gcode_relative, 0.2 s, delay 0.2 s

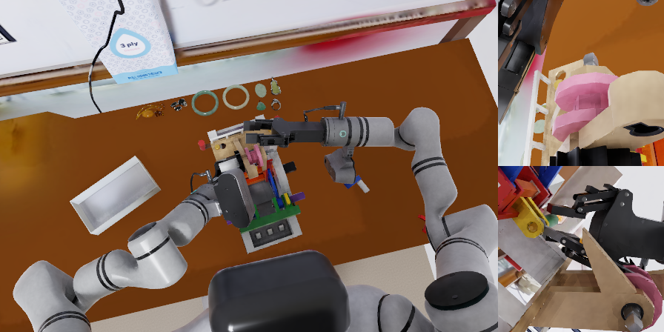R 358 -55 281, 19 98 9, -69 7 72, 52. L 321 -11 155, 47 -46 -76, -87 -9 -48, 19. Camera 118 7 975, 25 -6 -97, -22 -97 0

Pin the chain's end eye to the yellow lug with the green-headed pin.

T1 G91 G1 X3.3 Y-5.0 Z0.5 A-2.2 B1.1 C0.1 S51.9
T2 G91 G1 X-1.3 Y8.1 Z0.2 A0.1 B0.0 C0.1 S17.8
